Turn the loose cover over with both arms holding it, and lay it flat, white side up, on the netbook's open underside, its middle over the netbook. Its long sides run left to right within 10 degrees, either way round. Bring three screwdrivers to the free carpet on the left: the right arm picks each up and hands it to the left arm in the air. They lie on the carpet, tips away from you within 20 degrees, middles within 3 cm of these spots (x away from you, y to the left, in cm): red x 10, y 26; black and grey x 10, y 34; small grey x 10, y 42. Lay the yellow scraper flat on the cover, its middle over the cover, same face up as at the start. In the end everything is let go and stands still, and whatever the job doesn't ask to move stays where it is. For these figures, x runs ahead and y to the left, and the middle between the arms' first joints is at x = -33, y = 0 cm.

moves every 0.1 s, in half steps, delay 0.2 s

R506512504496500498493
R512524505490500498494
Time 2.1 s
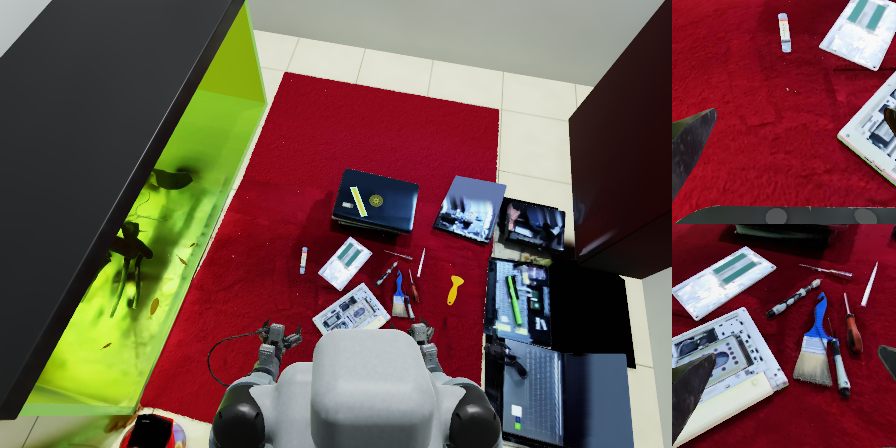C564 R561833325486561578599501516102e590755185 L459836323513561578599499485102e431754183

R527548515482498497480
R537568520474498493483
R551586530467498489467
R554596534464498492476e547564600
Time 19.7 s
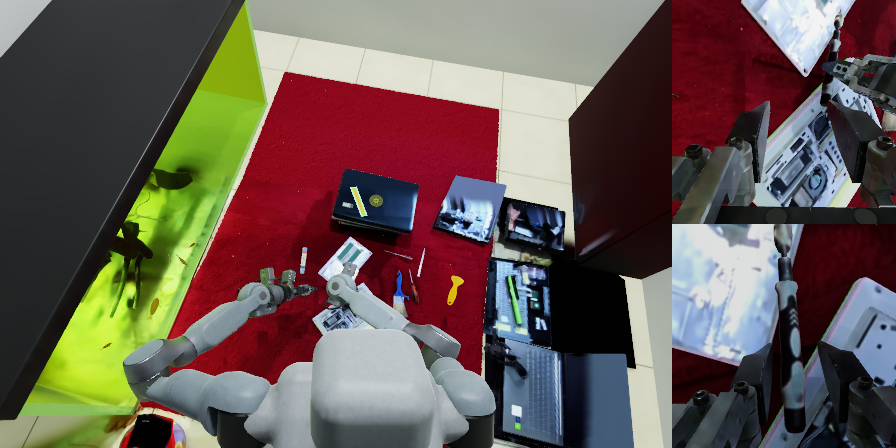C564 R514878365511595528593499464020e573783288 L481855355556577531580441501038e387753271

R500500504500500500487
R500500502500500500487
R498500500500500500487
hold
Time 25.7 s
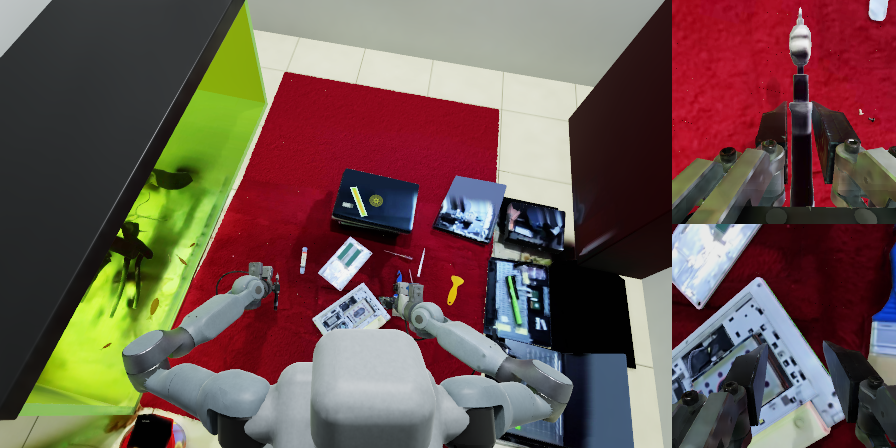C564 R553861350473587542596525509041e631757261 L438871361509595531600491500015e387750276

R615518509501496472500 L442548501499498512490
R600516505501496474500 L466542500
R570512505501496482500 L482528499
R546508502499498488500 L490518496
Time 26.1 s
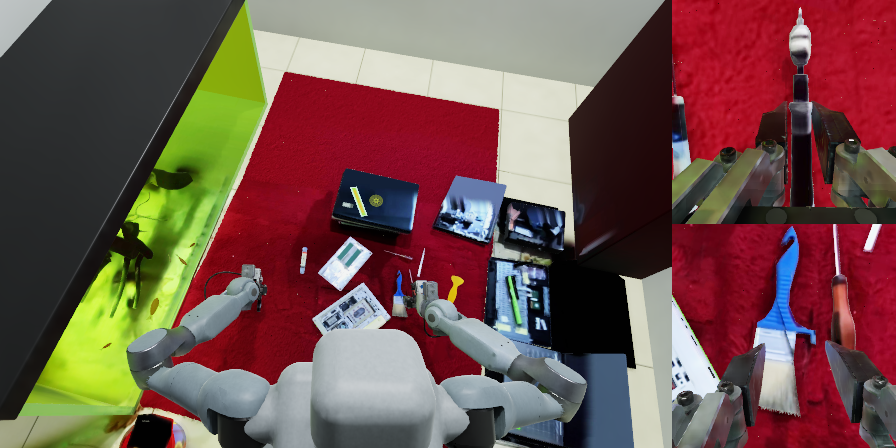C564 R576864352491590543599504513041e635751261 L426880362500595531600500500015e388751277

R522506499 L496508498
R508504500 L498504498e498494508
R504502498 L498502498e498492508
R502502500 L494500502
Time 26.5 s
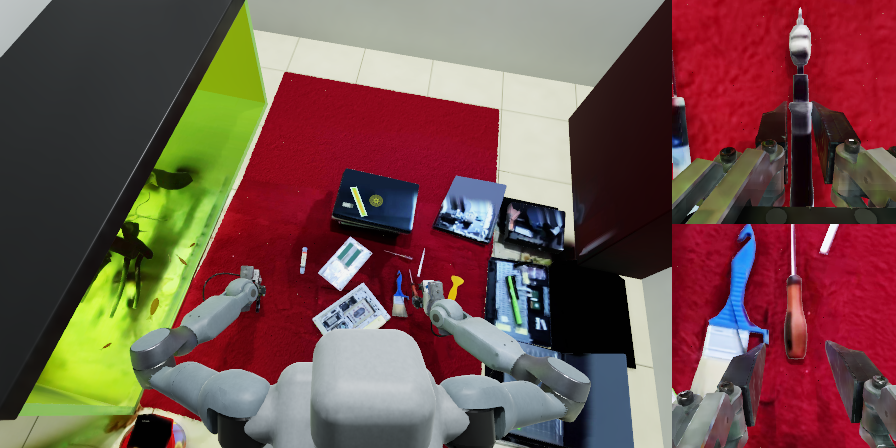C564 R582865353495590542599499514041e636750261 L425882361500595531600500500015e389752278

L494500502
L496500500
hold
hold
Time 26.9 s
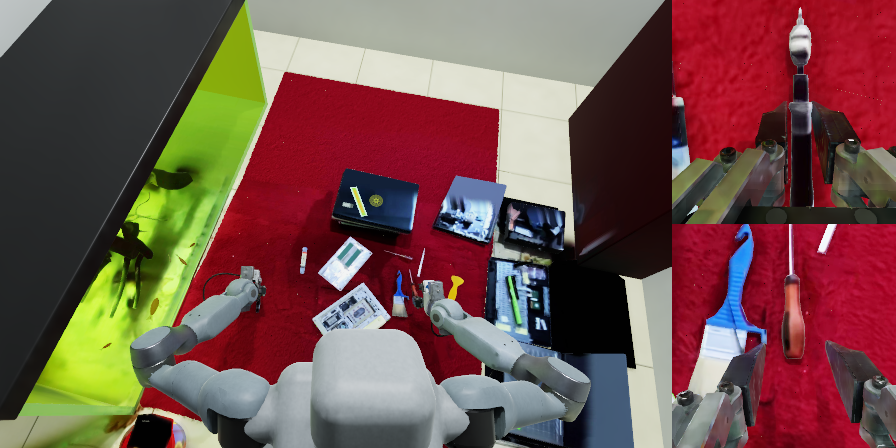C564 R582865353495590542599499514041e636750261 L425882362500595531600500500015e389751279

hold
hold
R498514502 L498500500500500500523
R500528504500502500500 L500500500500500500523
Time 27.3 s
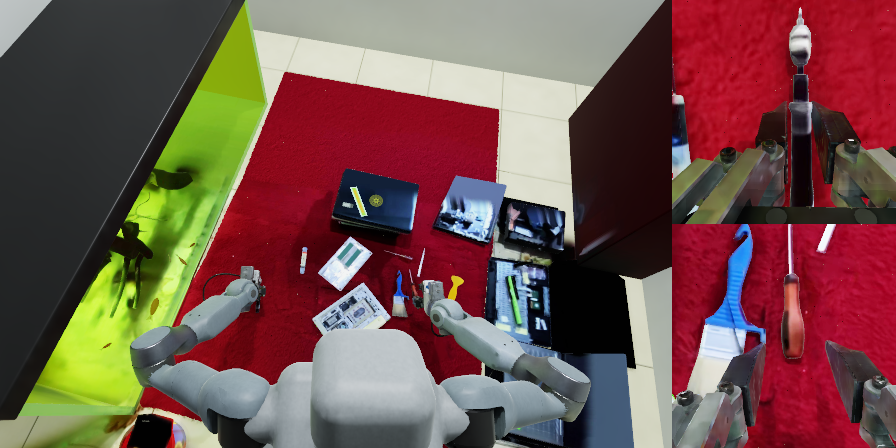C564 R582865353495590542599499514041e636751262 L425882361500595531600500500015e389751279

R500550508500506502500 L500500500500500500519
R503566512500506502500 L500500500500500500506
R504560510 L500486496
R507546512 L502474492
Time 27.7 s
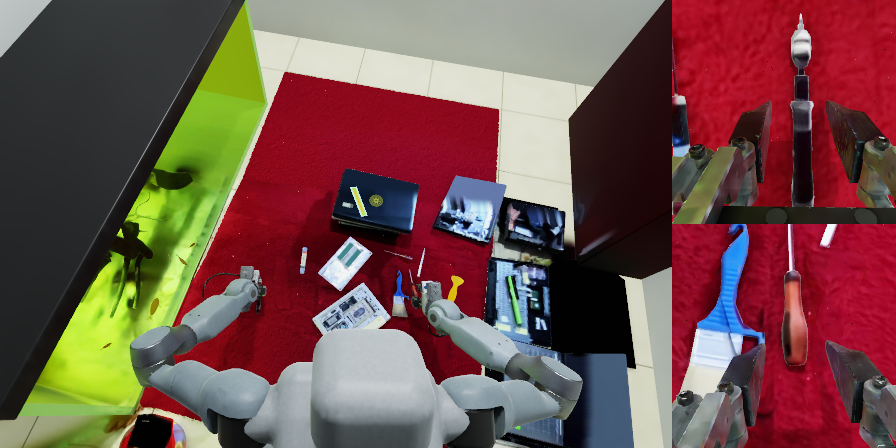C564 R582874355495590543599500511041e633755263 L425882361499595531600500500036e388750278

R503526512 L509444484
R500516508 L519420477e463450482
R500506504500502500460 L525428481e471456487
R500500502500502500460 L528448489
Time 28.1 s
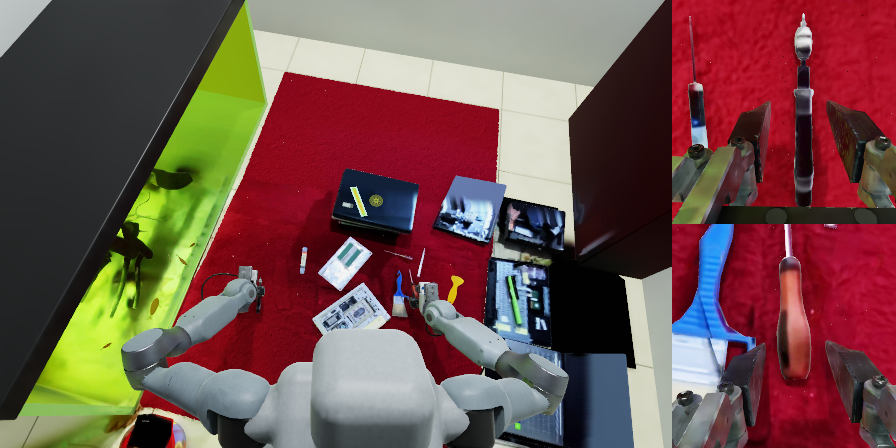C564 R582881356496591542599500511041e629759265 L424872358498595530600501502036e385746276

R500498500500500500470 L520474491
R498498500502500500483 L508490498
R498498502502500500483
R498500500500500500483
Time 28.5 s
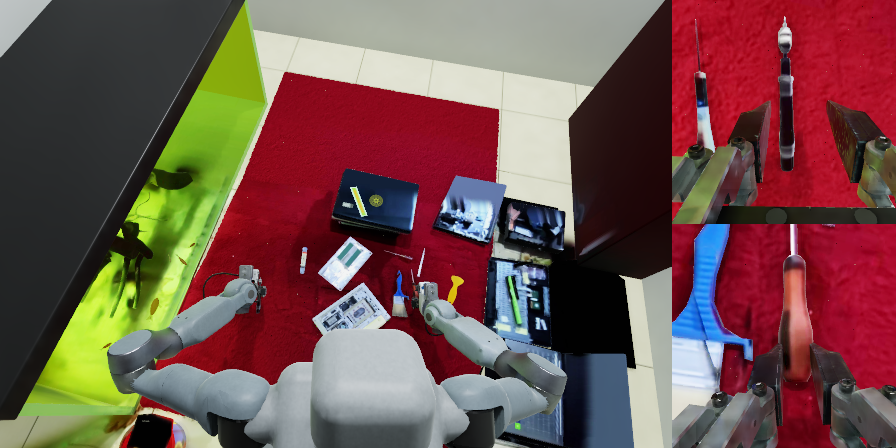C564 R583881357497590543600499510018e629759265 L427865356499595531600501500036e381741275

hold
hold
hold
hold
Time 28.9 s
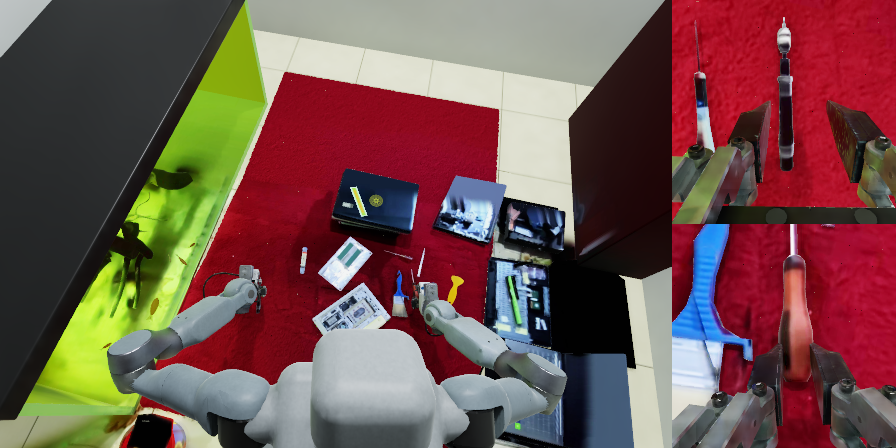C564 R583881356497590542599499510018e629759265 L428865356499595531600501500036e381741275

R498488500 L516498499500500496500
R496476500 L530496499500500492500
R480458499500500508490 L562492499501502484500
R464446496499502512490 L590490498501500476500
R430440493499502520490 L616486495501500470500
R401440490499502528490 L628482496501502468500
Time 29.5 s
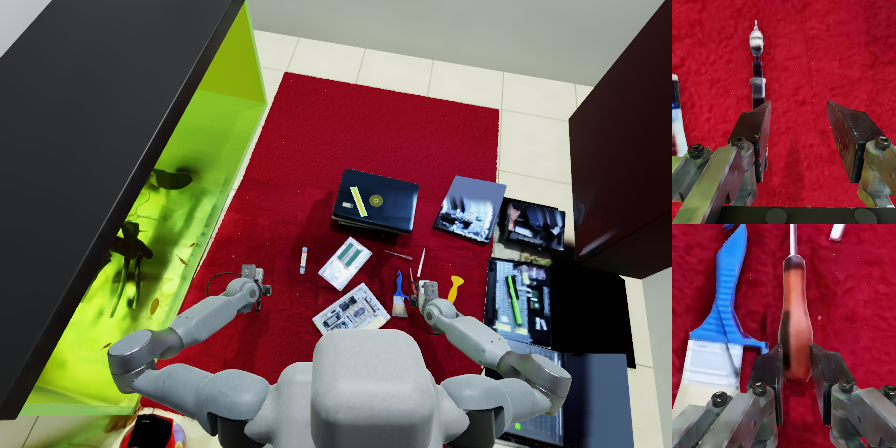C564 R579874356493590542600504509018e630757264 L439863356510595531599490501036e382743275

R383454487500502534490 L634482494500502466506
R375464488500504536490 L632482496500500466506
R367478484498504538490 L630484494498500466506
R363484482498504540490 L630482494500500466500
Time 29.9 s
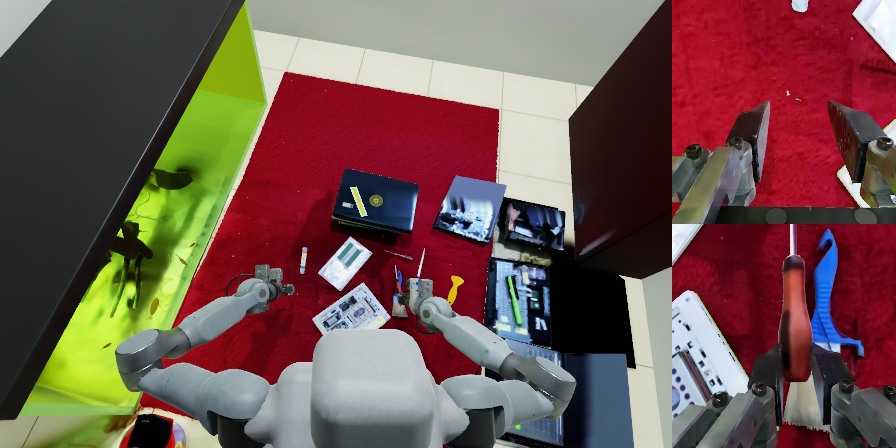C564 R556864354474587542596526506018e630758262 L465859356532589531594466500041e385747276

R369488482498504538490 L626484494500500466500
R371492484498504538490 L626486492498500466500e538554496
R387494487498504534490e451550478 L610494499499500472500e542556496
R405498486497504528490e451548476 L598502500499498476500
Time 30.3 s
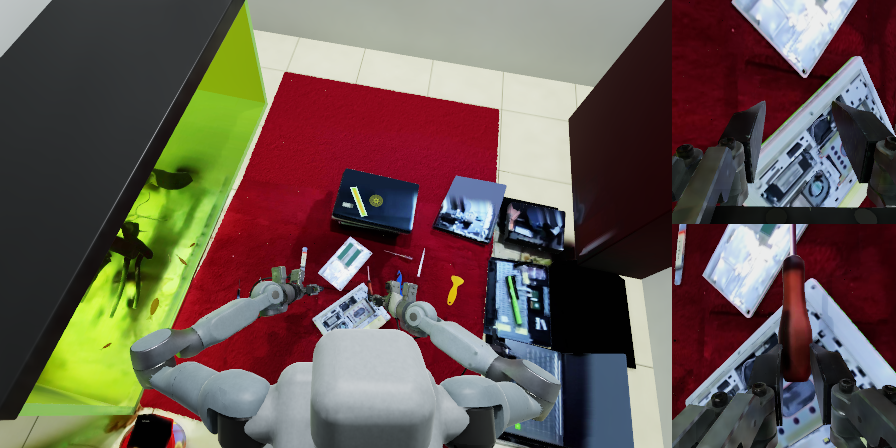C564 R527860351450576542585553504018e623766260 L493855355554578531583444499043e391755278

R438500491497504520490 L572516507499498486500
R462502494499504512490 L556526509500500492500
R488504499 L535532510
R496504496 L523532511
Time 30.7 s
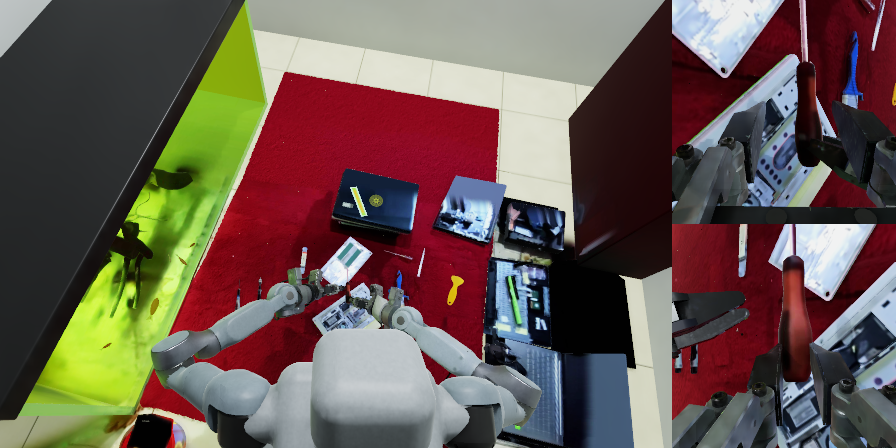C564 R512859350440568543575566501018e617773258 L510856356563571531575434500043e399763279

R504504500 L514524509
R502504500 L510516506
R502504500 L504510502
R502504500 L502504500
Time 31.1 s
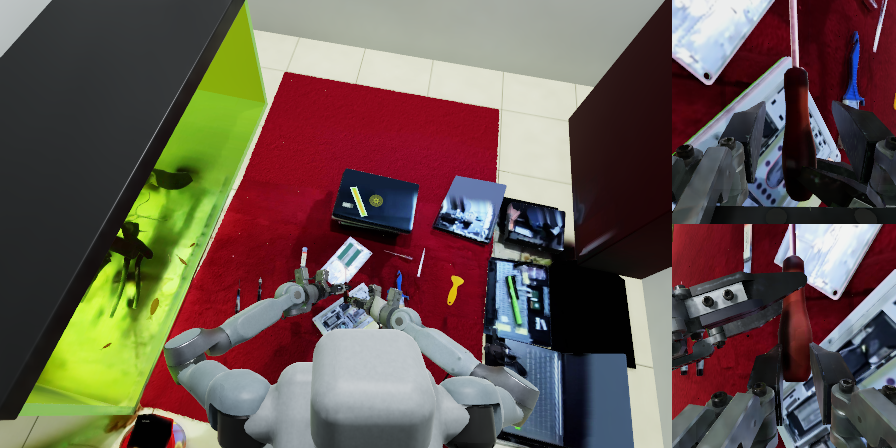C564 R511859349440567543575566501018e616773258 L514861358563571531575433500043e404767281

hold
hold
hold
hold
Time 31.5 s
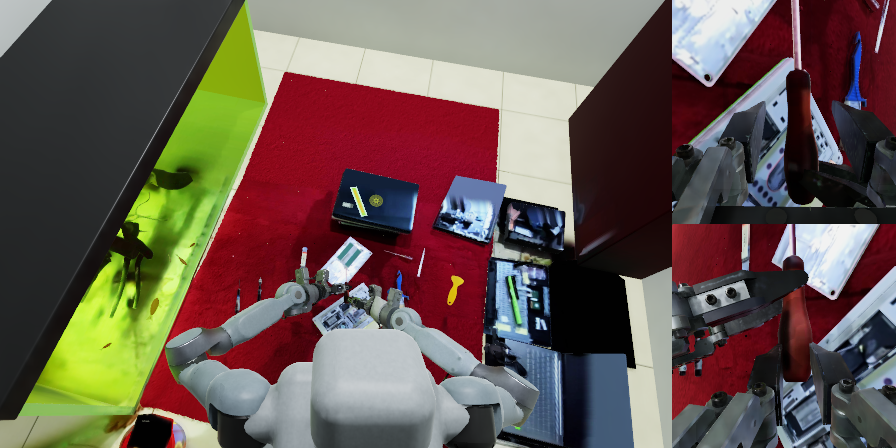C564 R512859349440567543575566501018e616773258 L514861358563571531575434500044e404767281

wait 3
L500502500500500500460
L500502500500500500460
L500500500500500500468
L500500500500500500485
L500500500500500500485
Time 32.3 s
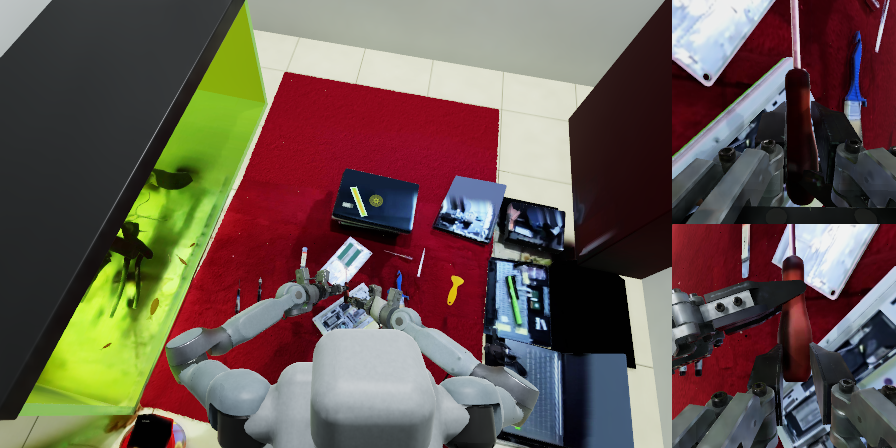C564 R512859349440567543575566501018e616773258 L514861358563571531575434500016e404767281

L500500500500500500485
R500500498500500500528
R502498498500500500528
R502498498500500500523
R504494498500500500507
R508492496 L490498500
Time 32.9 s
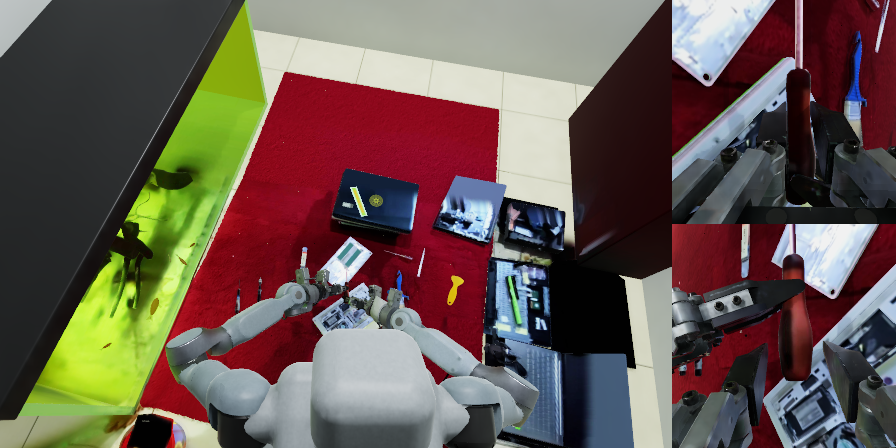C564 R511859349440567543575566501044e616773257 L514861358563571531575434500015e404767281

R510492496 L480498501
R514486491 L452500500500500506490
R517480487 L430502499501500512490
R520484493498498496496 L406506498499500522490
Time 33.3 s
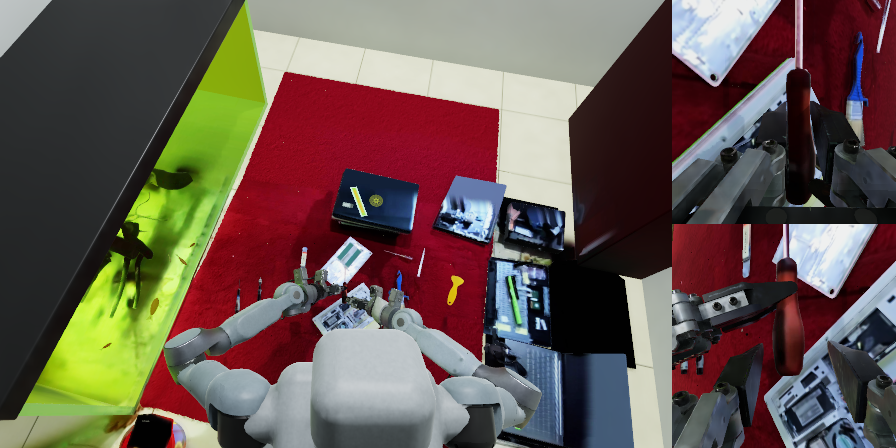C564 R513857348440567543575566501044e618772257 L510861358562572531576435500015e402765280

R518490501496496492500 L392510497499500532490
R511502520495496486488 L386514495502500538490e469474483
R503514532493496480490 L383518489500500544490e475480485
R496524538491494478483 L381520487500500544490
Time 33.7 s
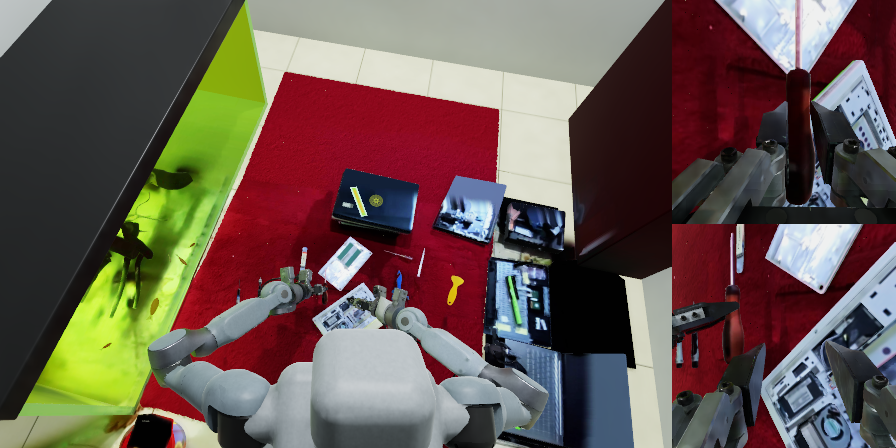C564 R517857348443572540579562500038e618771259 L487865358544584531589454500015e395759278

R496530542491494476487 L383518491500502544490
R500534546491494476481 L383526491500500542490
R498532546489494476487 L390532493500500538490
R502530542491494478488e463498578 L406544492499500528490
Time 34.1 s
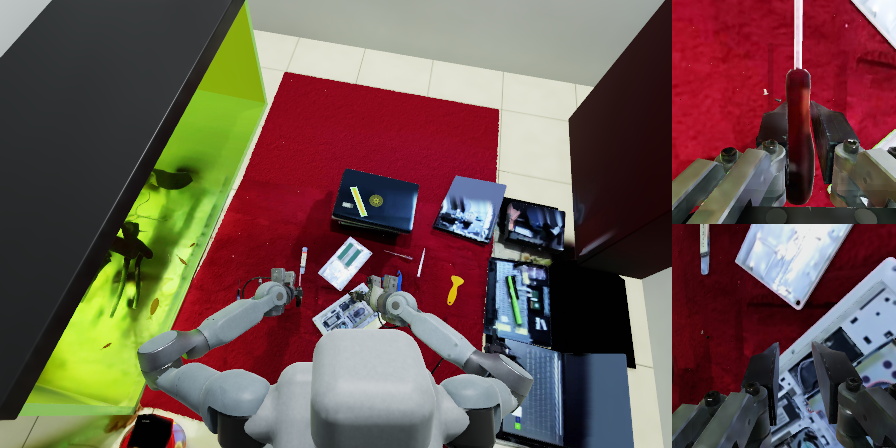C564 R516863356455583532588548500018e611774269 L462870356515594531599485500015e392756277

R498524538493496480494e471490575 L420550496499500520490
R505520526495496484492 L448546494499500512490
R499512516498496492500 L474540493
R506510506 L490526494
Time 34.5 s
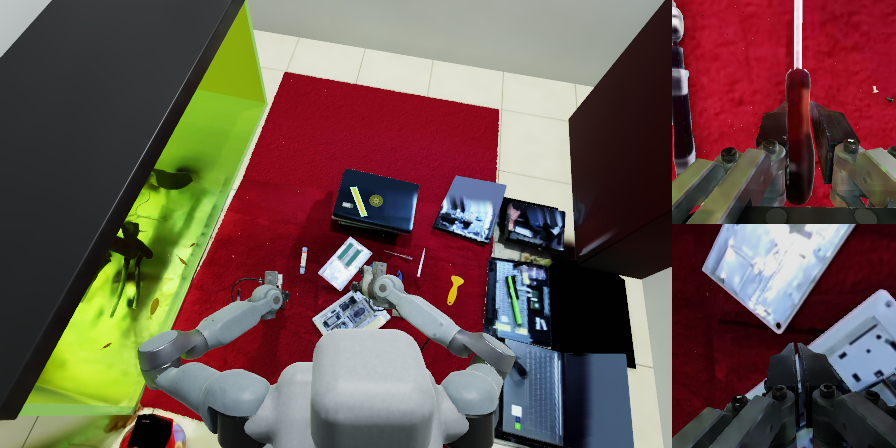C564 R515868363465590526593536501000e605774281 L446878355500595531600500500015e392756277

R504504502e509480528 L492516496
Re511480526 L498508498
R508500504 L500504498
R504502500
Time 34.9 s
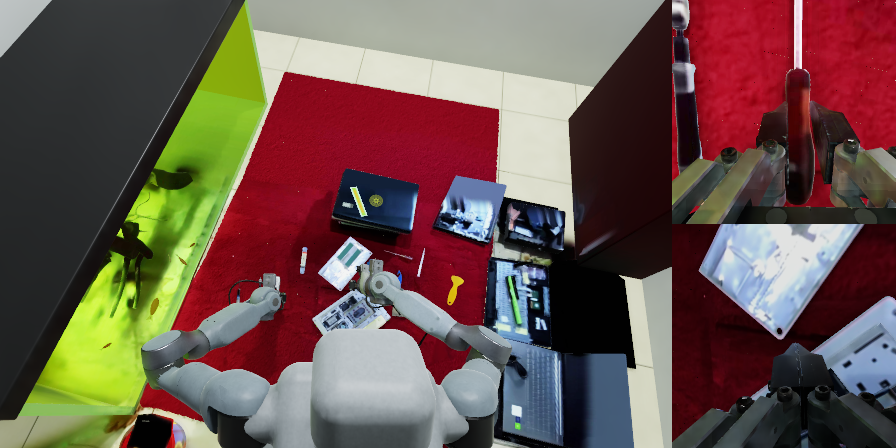C564 R515869364466591525594534501000e604773285 L445882355499595531600501500015e393757278

R504502500
hold
L500500498500500500531
L500500498500500500531
L500500500500500500525
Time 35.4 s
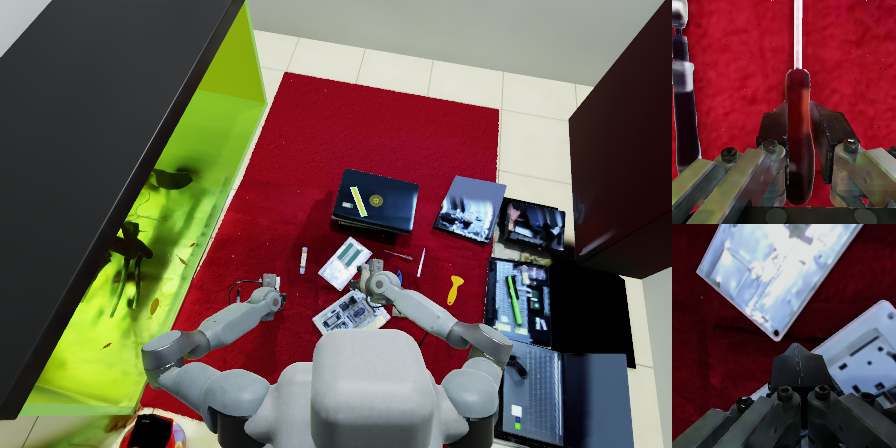C564 R515869363467591525594534501000e605772286 L444882355499595531600501500019e393758278

L500500500500500500508
hold
hold
hold
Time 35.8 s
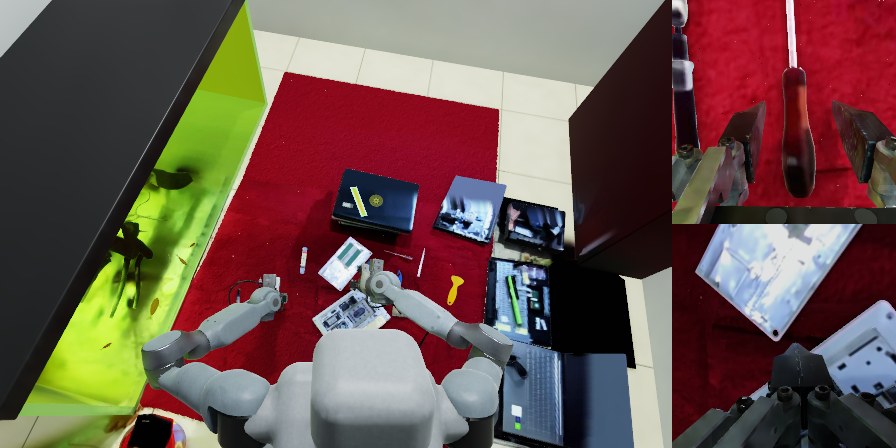C564 R516869364467591525594534501000e605772286 L444882355499595531600501500043e392757277

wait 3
L500486496
L500472492
L516456499500506494500
L535446510499514488500
L566454547501530476508
L589468574500540466508
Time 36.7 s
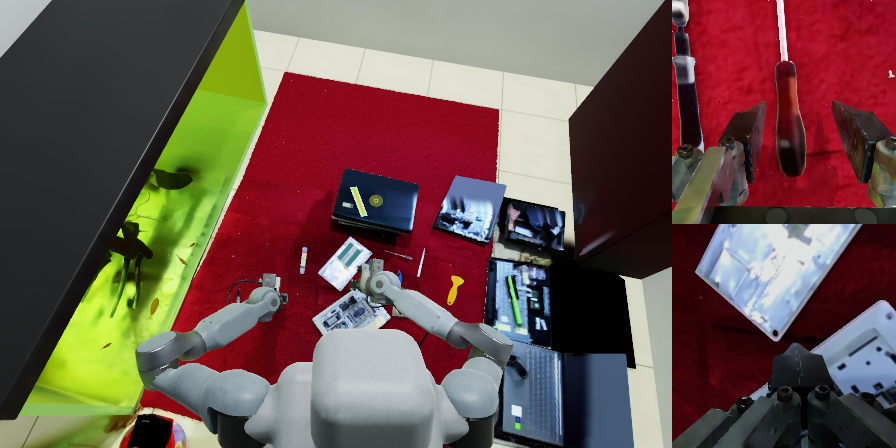C564 R516869364467591525594534501000e605772286 L448875354505595530600497495043e391755279

L590482590498544464511
L590488594498546464507e553492600
L582490594498542466509e571492609
L572492593501540470507
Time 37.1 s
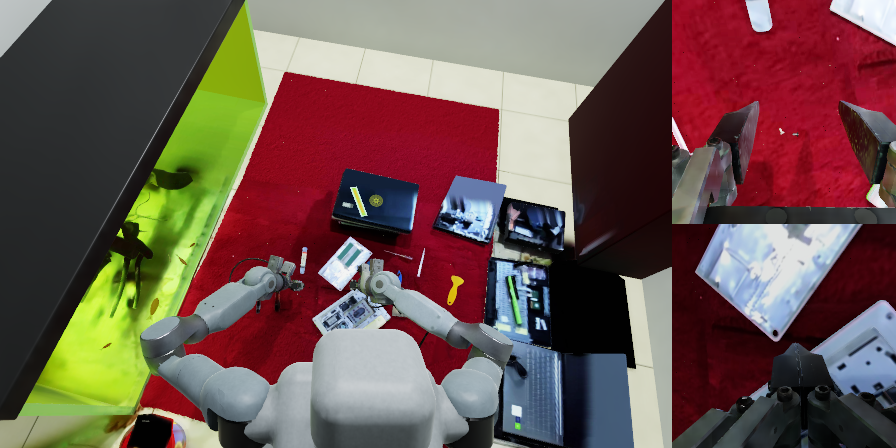C564 R516869364467591525594534501000e605772286 L472869368542588521587468462055e397753290

L543498572501526480506
L518502553500516490500
L497506526500506498500
L493502516
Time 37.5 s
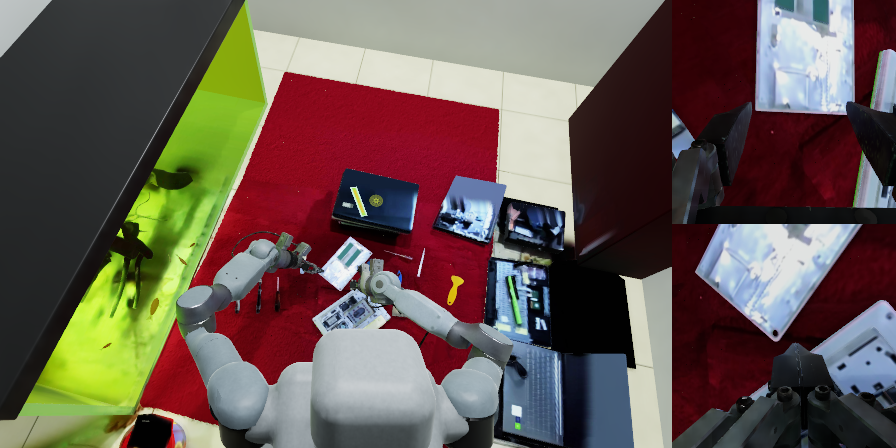C564 R516869364467591525594534501000e605772286 L486867381561579508568453444062e411753306

L492502504
L496500502
hold
hold
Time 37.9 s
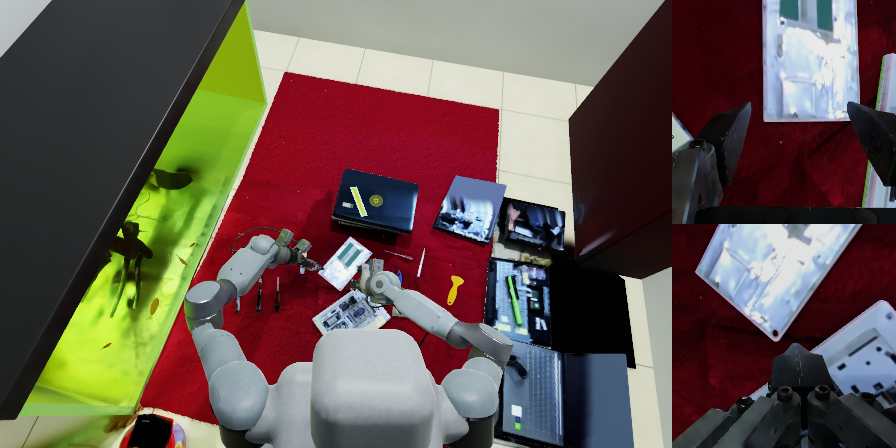C564 R516869364467591525594534501000e604772286 L485868383561579509568454444063e415754309

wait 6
R498510502 L506510502
R494522502 L514520501
R486542505 L530538499
R480556505e469504523 L538552496
R488552505e473500525 L530548495
R494538506 L516540495
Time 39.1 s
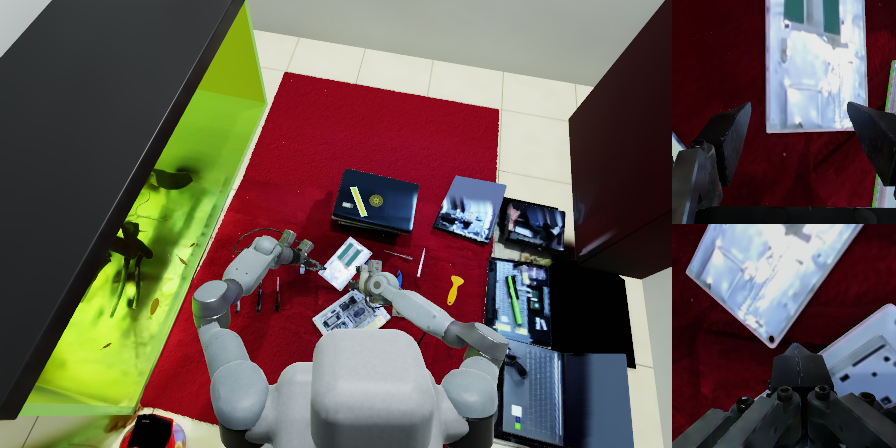C564 R514876365466591525594535501000e601773288 L490874384561579509568454443063e421757310

R490522508 L508526494
R486512507 L510518490
R484504509 L512508489
R484502509 L516504489
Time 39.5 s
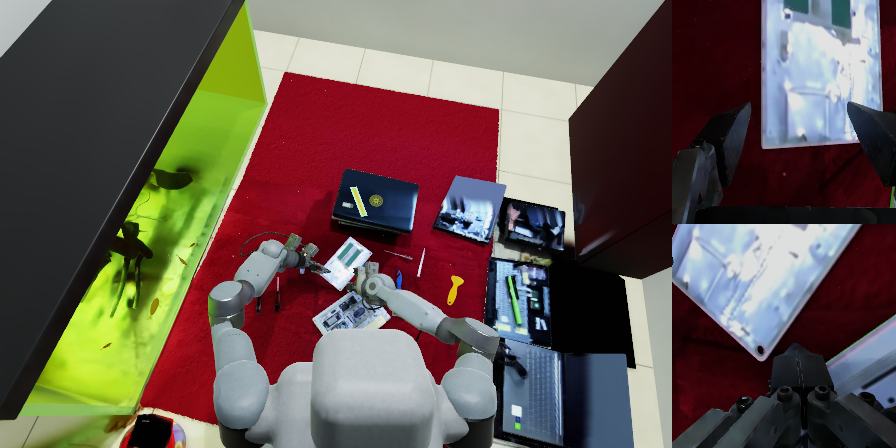C564 R513882366467591525594534501000e597773291 L492879383560579509569454444063e427760311

R486500507e493490520 L516500489
R490500504e497488520 L512500491
R496498502 L508500494
L508500494
